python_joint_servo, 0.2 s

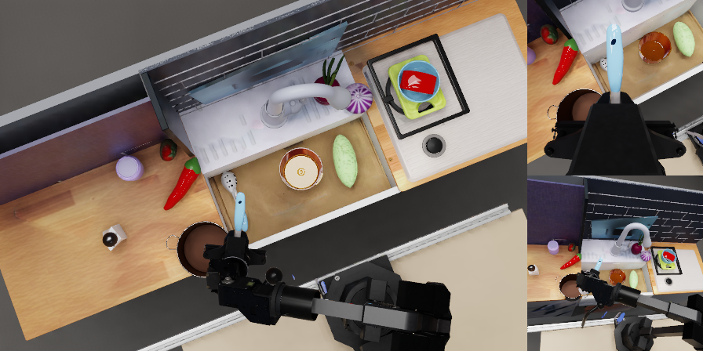R joints 60 -13 31 -31 71 98, 194 168 156, 41 -18 -89, -47 -88 -3, 11. Camera 189 117 1278, 8 -2 -100, -37 -93 -1
arm.servo_j([1.043, -0.231, 0.546, -0.548, 1.235, 1.715])
arm.gripper.move(0.011)

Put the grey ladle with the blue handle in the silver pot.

arm.servo_j([1.139, 0.030, 0.425, -0.648, 1.240, 1.920])
arm.gripper.move(0.000)
